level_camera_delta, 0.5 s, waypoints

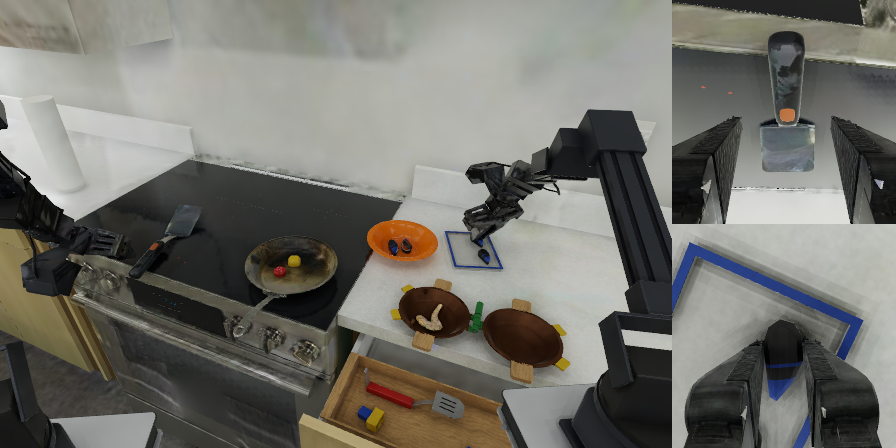R 360 577 829, -15 91 39, 93 0 36, 22. L -458 509 672, 11 81 57, -98 -1 21, 53. Camera 596, 0 54 84, 100 0 0

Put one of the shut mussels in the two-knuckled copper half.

R471438459494506499489 L500500500500500500501
